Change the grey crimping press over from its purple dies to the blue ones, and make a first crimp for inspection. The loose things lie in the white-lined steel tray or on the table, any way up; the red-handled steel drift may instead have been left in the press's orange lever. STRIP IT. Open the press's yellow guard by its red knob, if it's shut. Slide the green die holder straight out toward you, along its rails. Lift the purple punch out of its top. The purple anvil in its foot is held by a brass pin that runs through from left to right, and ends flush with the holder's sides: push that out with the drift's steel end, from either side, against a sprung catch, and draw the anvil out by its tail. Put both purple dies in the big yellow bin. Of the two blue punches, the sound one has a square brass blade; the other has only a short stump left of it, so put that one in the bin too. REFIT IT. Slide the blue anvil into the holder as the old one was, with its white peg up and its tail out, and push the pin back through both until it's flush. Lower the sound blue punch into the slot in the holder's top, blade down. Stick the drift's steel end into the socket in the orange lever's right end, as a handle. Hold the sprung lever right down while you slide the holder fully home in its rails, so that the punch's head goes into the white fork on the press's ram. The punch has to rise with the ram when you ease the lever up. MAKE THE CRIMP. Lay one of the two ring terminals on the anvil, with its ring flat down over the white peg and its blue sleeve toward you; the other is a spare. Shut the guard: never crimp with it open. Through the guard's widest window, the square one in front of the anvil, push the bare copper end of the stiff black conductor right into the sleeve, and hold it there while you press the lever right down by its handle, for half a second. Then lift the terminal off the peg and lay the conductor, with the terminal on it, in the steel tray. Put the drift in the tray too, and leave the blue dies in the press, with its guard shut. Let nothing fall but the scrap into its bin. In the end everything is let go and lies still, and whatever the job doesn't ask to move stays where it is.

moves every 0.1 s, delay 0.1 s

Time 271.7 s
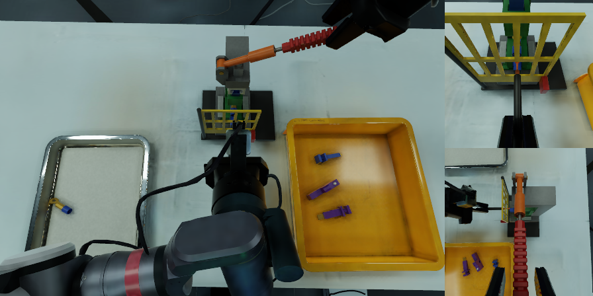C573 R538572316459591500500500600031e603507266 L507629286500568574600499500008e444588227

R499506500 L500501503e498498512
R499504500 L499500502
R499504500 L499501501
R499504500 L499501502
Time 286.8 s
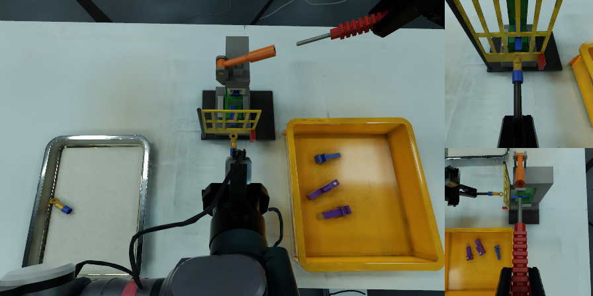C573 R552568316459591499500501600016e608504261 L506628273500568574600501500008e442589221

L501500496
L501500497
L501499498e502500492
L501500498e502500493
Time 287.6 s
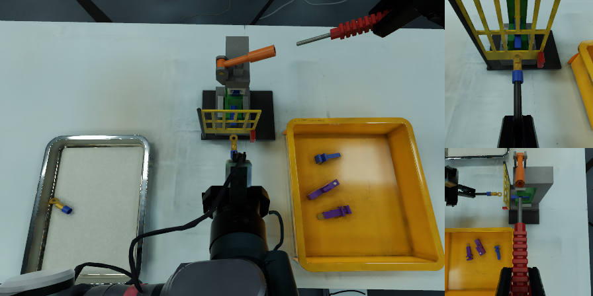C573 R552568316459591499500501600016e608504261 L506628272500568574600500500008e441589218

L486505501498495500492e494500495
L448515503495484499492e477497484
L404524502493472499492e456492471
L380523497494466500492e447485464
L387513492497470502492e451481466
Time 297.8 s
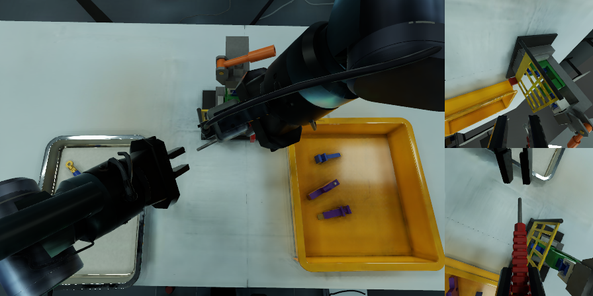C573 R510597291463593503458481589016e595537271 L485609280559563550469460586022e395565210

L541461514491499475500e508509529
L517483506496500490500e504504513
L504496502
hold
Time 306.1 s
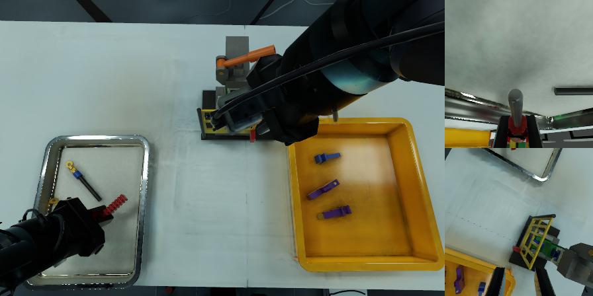C573 R513589290463593503458480589031e598530271 L435642254537586535430500571016e382538206

hold
hold
hold
L499507500
L499513500
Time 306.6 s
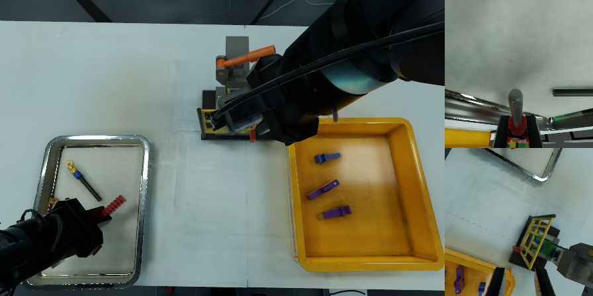C573 R513589290463593503458480589031e598530271 L434643254536586535430500572016e381538206

L501511500
L502510500
L502513500
L502512500
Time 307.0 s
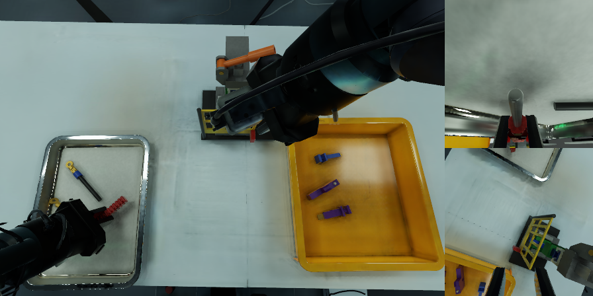C573 R513589290463593503458480589031e598530271 L434647254536587535430500572016e382541206

L501509500
L501505500500500499515
L501502500500500499515
L502500500500500500512
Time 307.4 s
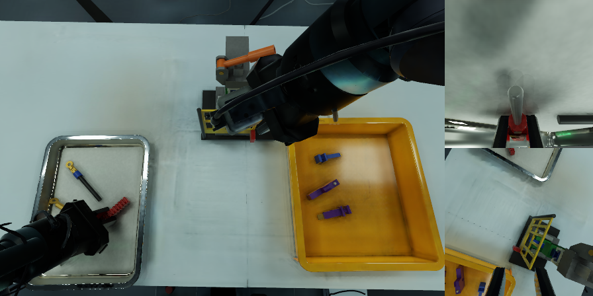C573 R513589290463593503458480589031e598530271 L434650254536586535430500572022e383544206

L501501500
hold
hold
hold
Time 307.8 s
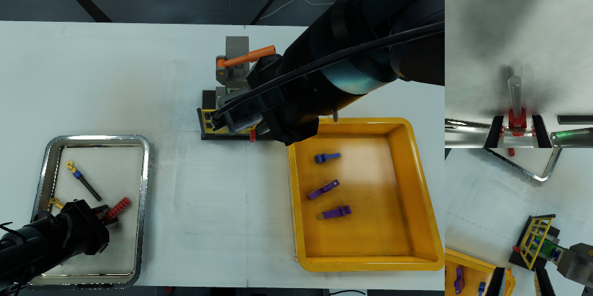C573 R513589290463593503458480589031e598530271 L434650254536586535430500571029e383544206

L501494500
L500488500
L499489500
L498490499
L498487498
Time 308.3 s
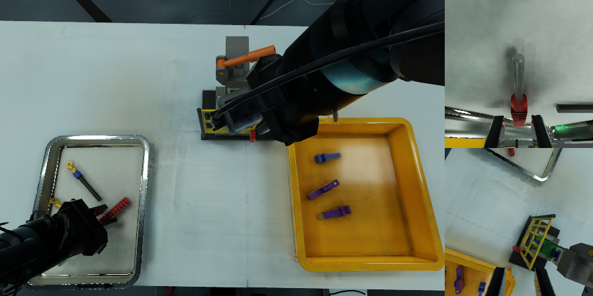C573 R513589290463593503458480589031e598530271 L435647254536586535430500572029e383541206

L498490499
L497490498
L497487498
L498490498
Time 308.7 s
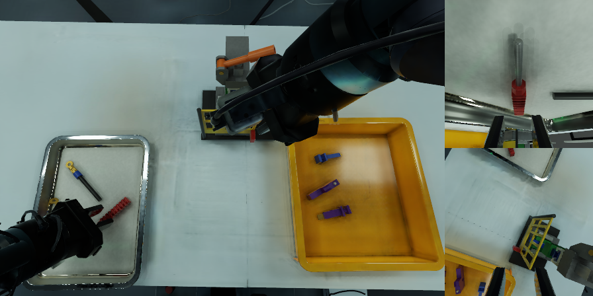C573 R513589290463593503458480589031e598530271 L434642253536586535430500571029e381537205

L498490499
L498488499
L498490499
L498496498
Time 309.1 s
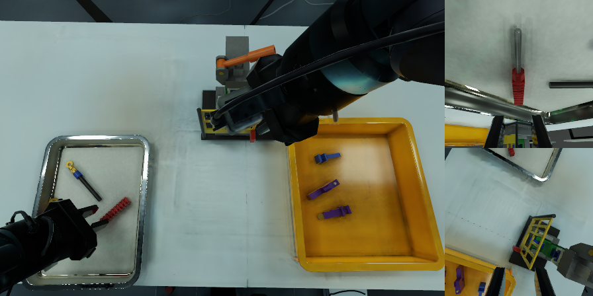C573 R513589290463593503458480589031e598530271 L434638253536586535430500572029e381533205

hold
hold
hold
hold
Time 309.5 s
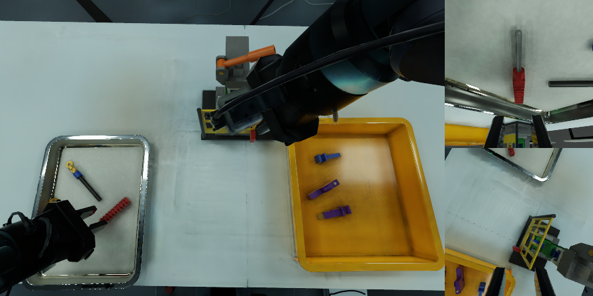C573 R513589290463593503458480589031e598530271 L433637253536586535430500572029e380532205

hold
hold
hold
hold
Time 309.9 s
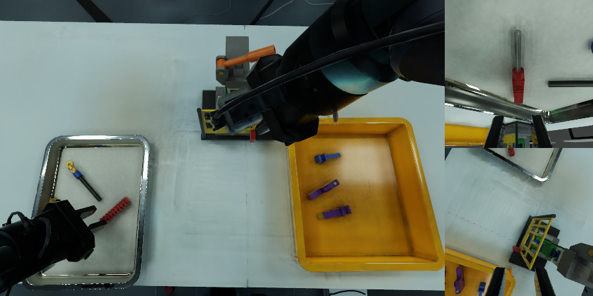C573 R513589290463593503458480589031e598530271 L433637253536586535430500572029e380532205

hold
hold
hold
hold
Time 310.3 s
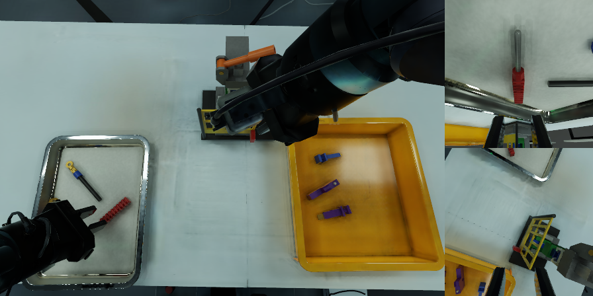C573 R513589290463593503458480589031e598530271 L433637253536586535430500572029e380532205

hold
hold
hold
hold
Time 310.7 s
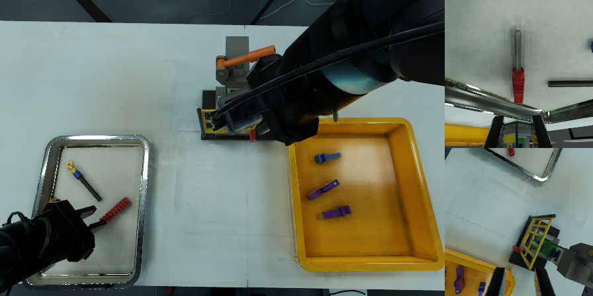C573 R513589290463593503458480589031e598530271 L433637253536586535430500572029e380532205

done
